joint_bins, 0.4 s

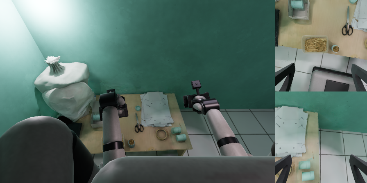R joints 6 14 -1 -98 0 41 0, 594 -270 418, 75 -12 -66, 2 -98 20, 89. L joints 18 -10 0 -121 -9 83 7, 479 184 421, 38 8 -92, 20 -98 0, 89. Torso joints 600. Base. Camera 64 62 1030, 69 0 -72, 0 -100 0

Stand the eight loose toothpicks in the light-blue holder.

128 128 128 128 128 128 128 252 128 128 128 128 128 128 128 253 128 134 126 128
